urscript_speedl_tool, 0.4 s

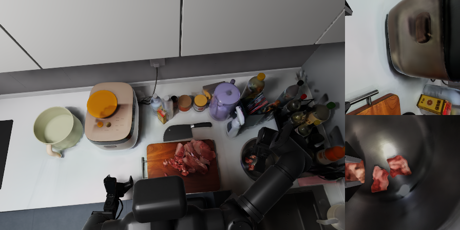R 451 1296 280, 0 100 0, -95 0 32, 26. L -292 1231 162, 3 57 82, 100 1 -5, 107. Camera 1342, -1 93 38, 100 1 0

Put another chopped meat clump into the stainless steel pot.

speedl(in_tool([-0.001, 0.003, 0.007, 0.00, 0.01, -0.02]), a=5) # right
rq_move(164) # right
speedl(in_tool([0.000, 0.000, 0.000, 0.00, 0.00, 0.00]), a=5) # left
rq_move(0) # left
